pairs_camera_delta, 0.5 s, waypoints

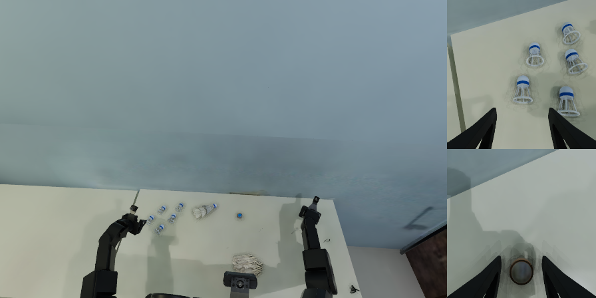R 492 375 1337, 28 21 94, 87 37 -34, 44. L -437 373 1220, 29 0 96, 91 32 -27, 55. Camera 1257, 1 -68 -73

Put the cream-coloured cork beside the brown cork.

R: position x=-9 y=-6 z=-75 rotation rx=+0.2 ry=-0.1 rz=+0.0 grip=+12 | L: position x=+0 y=+0 z=+0 rotation rx=-0.1 ry=+0.0 rz=+0.2 grip=+1
